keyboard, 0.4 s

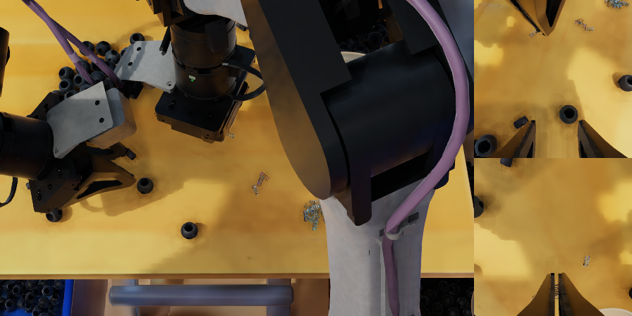R -29 706 442, 0 100 -1, 37 1 93, 2. L -122 713 404, 72 66 20, 28 -2 -96, 31. Camera 755, 0 87 50, 100 0 0

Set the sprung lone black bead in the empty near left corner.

R> d1 r1 x2 L> a1 f2 w1 x1
